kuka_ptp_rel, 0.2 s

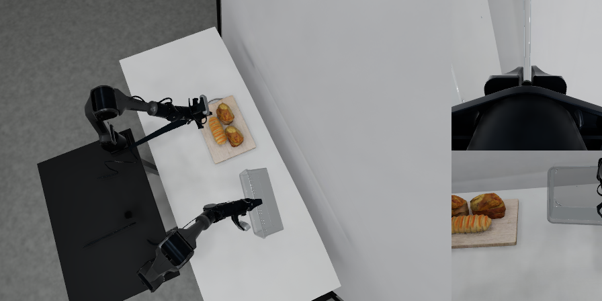R joints 18 126 -56 40 -53 74, 505 -214 177, 94 -16 -29, 28 -4 96, 7. L joints -7 110 -52 -24 -10 34, 459 261 164, 72 -3 -69, 18 97 15, 0. Camera 374 -150 1183, 8 20 -98, 92 -38 0

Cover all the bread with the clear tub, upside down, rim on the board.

R: PTP_REL {A1 1.18, A2 0.82, A3 0.21, A4 0.83, A5 -1.17, A6 0.22}
R: GRIP(1.3)
